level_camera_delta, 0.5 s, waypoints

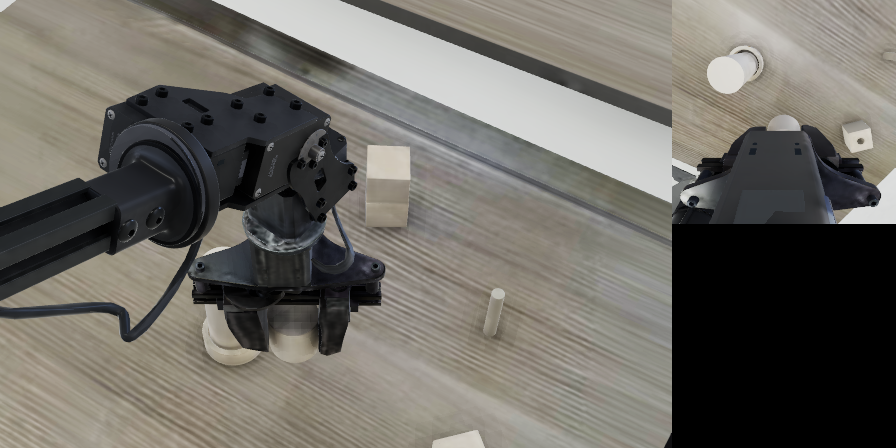R -24 486 300, 1 100 0, 100 -1 -2, 28. Camera 592, 0 80 61, 100 0 0

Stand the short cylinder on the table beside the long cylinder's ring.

R506563493499502502489
